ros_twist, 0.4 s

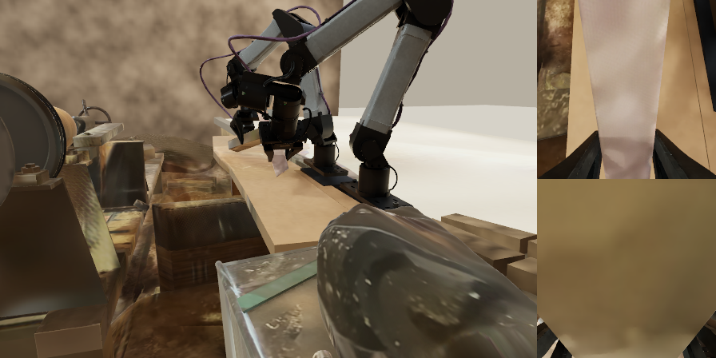R 183 -296 107, -5 42 -90, -99 -16 -2, 74. L 168 -16 104, -3 -61 -79, -100 2 2, 37. Camera 356 782 263, -19 -95 -25, -98 20 -1

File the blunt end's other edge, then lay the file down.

right_twist: {linear: {x: 0.000, y: 0.002, z: -0.001}, angular: {x: 0.00, y: 0.00, z: 0.00}}
right_gripper: {position: 0.034}
left_twist: {linear: {x: 0.004, y: -0.049, z: 0.035}, angular: {x: 0.03, y: 0.09, z: 0.18}}
left_gripper: {position: 0.034}
